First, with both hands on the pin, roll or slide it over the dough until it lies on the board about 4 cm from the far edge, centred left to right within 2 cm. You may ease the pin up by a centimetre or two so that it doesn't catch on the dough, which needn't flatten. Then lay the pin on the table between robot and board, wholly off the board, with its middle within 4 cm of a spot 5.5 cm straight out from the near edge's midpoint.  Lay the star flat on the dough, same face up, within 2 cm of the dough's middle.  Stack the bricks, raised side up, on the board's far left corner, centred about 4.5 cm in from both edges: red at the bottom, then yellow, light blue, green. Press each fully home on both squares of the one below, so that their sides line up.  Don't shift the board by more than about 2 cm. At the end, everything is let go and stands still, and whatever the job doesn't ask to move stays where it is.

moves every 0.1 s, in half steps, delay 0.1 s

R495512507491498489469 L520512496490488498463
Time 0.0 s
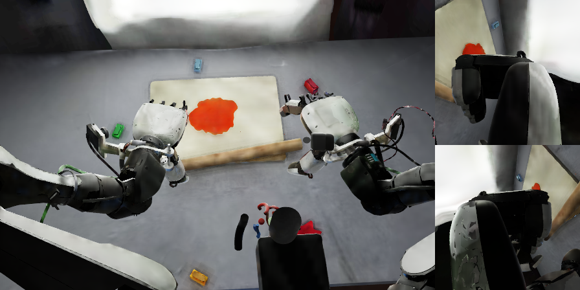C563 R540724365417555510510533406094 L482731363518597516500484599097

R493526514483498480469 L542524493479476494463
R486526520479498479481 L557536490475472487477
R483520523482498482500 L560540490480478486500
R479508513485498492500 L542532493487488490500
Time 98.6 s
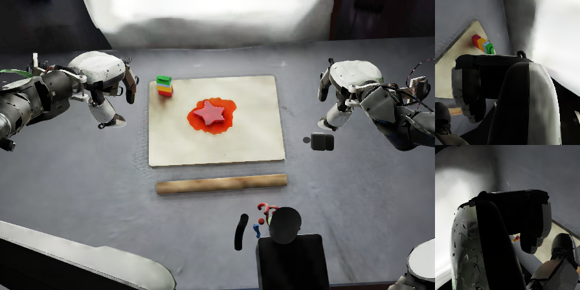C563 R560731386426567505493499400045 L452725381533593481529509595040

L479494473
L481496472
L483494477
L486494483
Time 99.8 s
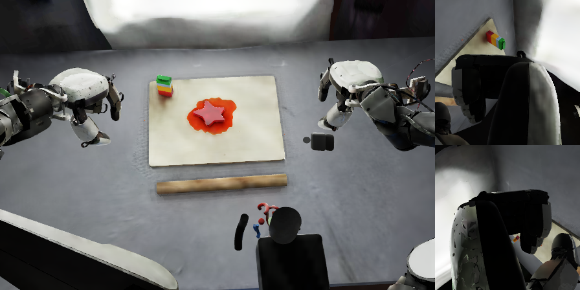C563 R560731386426567505493499400045 L447724372533592481529509595040

hold
hold
hold
hold
hold
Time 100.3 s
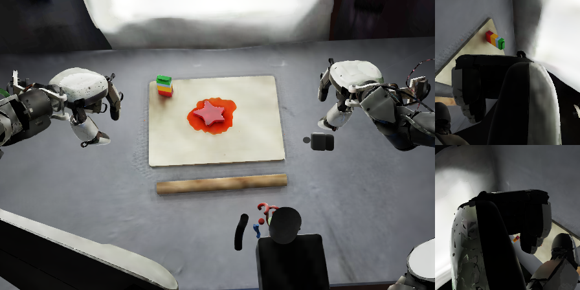C563 R560731386426567505493499400045 L447723372533592481529509595040

hold
hold
hold
hold
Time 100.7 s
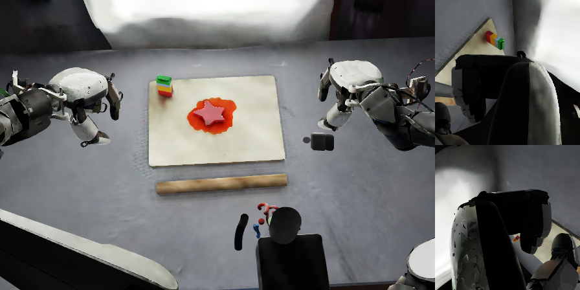C563 R560731386426567505493499400045 L447723372533592481529509595040

hold
hold
hold
hold
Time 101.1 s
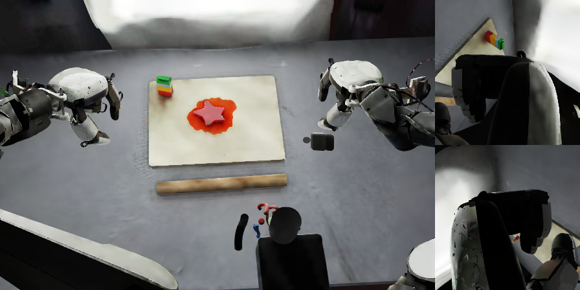C563 R560731386426567505493499400045 L447723372533592481528509595040

hold
hold
hold
hold
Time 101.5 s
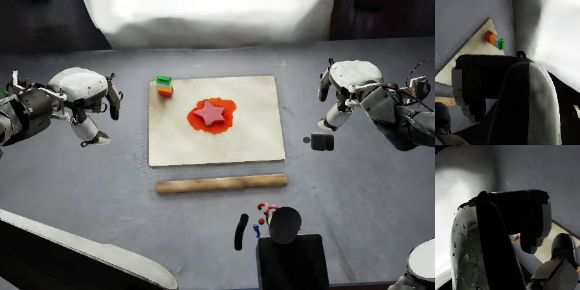C563 R560731386426567505493499400045 L447723372533592481529509595040

done
